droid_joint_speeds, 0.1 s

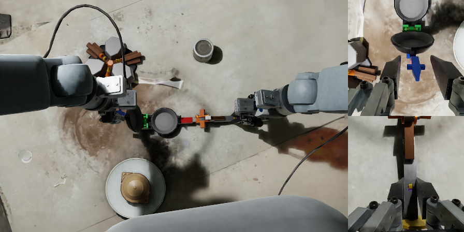R joints 1 50 -109 73 48 10 -12, 330 -192 18, 4 48 -88, 100 -10 0, 15. L joints -29 -57 114 -98 -55 21 16, 360 120 166, -3 -24 -97, -100 8 1, 37. Camera 117 19 1204, 20 -3 -98, -14 -99 0

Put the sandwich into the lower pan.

[0.00, 0.00, 0.00, 0.00, 0.00, 0.00, 0.00, 0.92, -0.20, 0.07, 0.00, -0.21, -0.05, 0.12, 0.04, 0.24]
